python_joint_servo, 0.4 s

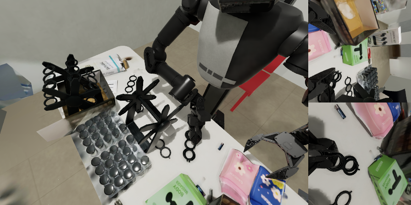R joints 147 -156 -99 -115 -66 43 -46, 272 132 32, 41 50 -77, 77 -64 -1, 4. L joints 56 8 49 -161 27 49 -33, 273 337 229, 79 -21 -57, -28 -96 -3, 92. Camera 612 163 786, -39 -42 -82, -73 68 0
right.servo_j([2.561, -2.714, -1.732, -2.004, -1.145, 0.755, -0.803])
right.gripper.move(0.004)
left.servo_j([0.975, 0.137, 0.858, -2.815, 0.469, 0.848, -0.577])
left.gripper.move(0.092)

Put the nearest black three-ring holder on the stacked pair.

right.servo_j([2.561, -2.717, -1.725, -1.996, -1.135, 0.754, -0.799])
right.gripper.move(0.024)
